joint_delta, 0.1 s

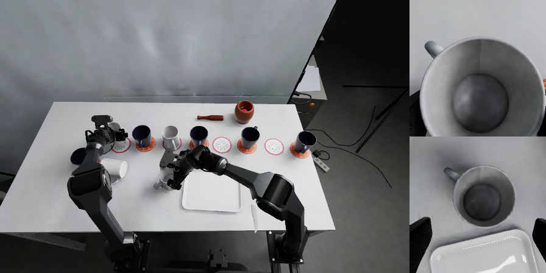R joints 62 115 -95 11 49 -22, 265 128 143, 15 44 -89, 94 -33 -1, 99. L joints 22 111 -78 -15 21 24, 496 432 104, 68 3 -73, 3 -100 -1, 80. Camera -94 26 952, 55 -2 -84, -4 -100 0

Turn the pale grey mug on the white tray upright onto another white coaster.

R500500500500501500501 L499502498504506495459
